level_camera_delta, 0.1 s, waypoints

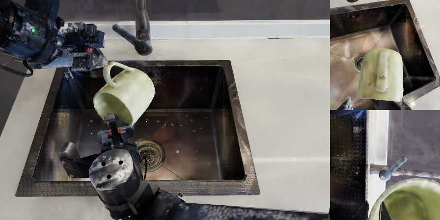R -97 436 298, -26 18 95, -5 -98 17, 11. L -119 291 313, 42 79 45, 90 -30 -32, 47. Camera 756, 0 80 60, 100 0 0

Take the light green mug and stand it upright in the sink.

R500496500501501501489 L501503500499501500499
